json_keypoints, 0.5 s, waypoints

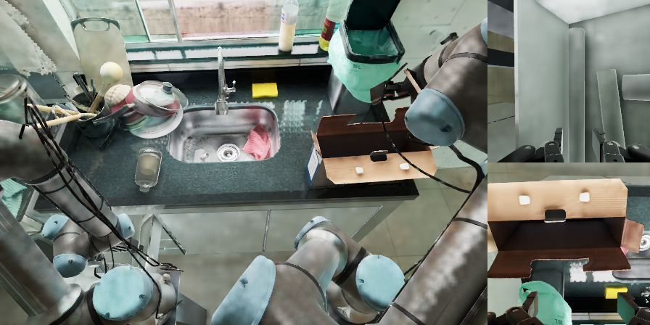R 369 -351 419, 48 1 -88, 0 100 1, 88. L 197 426 -151, 0 -51 -86, 0 86 -51, 36. Camera -101 5 917, 53 0 -85, -3 -100 -2
{"right": {"points": [311.3, -351.7, 524.1, 369.2, -404.5, 418.5, 369.0, -297.0, 419.3]}, "left": {"points": [197.3, 487.0, -47.4, 196.9, 450.6, -165.2, 196.7, 401.9, -136.6]}}

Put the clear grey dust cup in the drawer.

{"right": {"points": [311.3, -351.7, 524.1, 369.2, -404.6, 418.5, 369.0, -297.0, 419.3]}, "left": {"points": [214.2, 499.7, 38.1, 224.0, 480.2, -83.3, 196.2, 434.0, -64.7]}}
